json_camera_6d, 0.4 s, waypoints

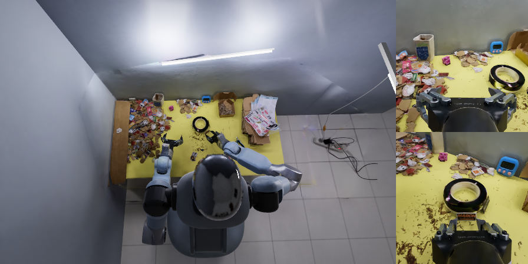R 75 9 1464, -44 -34 83, 79 -58 19, 44. L -164 13 1372, 12 -59 80, 99 14 -5, 103. Camera 1408, 0 -33 -94
{"right": {"position": [0.075, 0.009, 1.464], "rotation": [-0.420, -0.741, -0.524, 0.792, -0.581, 0.186], "gripper": 0.044}, "left": {"position": [-0.164, 0.013, 1.372], "rotation": [0.076, -0.794, -0.604, 0.989, 0.135, -0.053], "gripper": 0.103}}

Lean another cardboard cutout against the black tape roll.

{"right": {"position": [0.068, 0.005, 1.472], "rotation": [-0.419, -0.745, -0.519, 0.792, -0.579, 0.194], "gripper": 0.033}, "left": {"position": [-0.164, 0.013, 1.372], "rotation": [0.076, -0.794, -0.604, 0.989, 0.135, -0.053], "gripper": 0.103}}
